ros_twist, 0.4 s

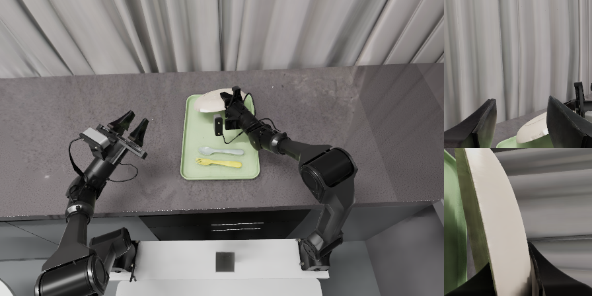R 457 -26 125, 86 49 -15, 18 0 98, 14. L 275 208 233, 82 -52 23, -53 -85 -5, 44. Camera -176 -26 798, 54 1 -84, 0 -100 -1

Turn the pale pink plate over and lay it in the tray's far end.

right_twist: {linear: {x: -0.011, y: -0.003, z: -0.055}, angular: {x: -0.11, y: 0.06, z: 0.03}}
right_gripper: {position: 0.031}
left_twist: {linear: {x: 0.000, y: 0.001, z: 0.000}, angular: {x: 0.01, y: 0.00, z: 0.00}}
left_gripper: {position: 0.045}
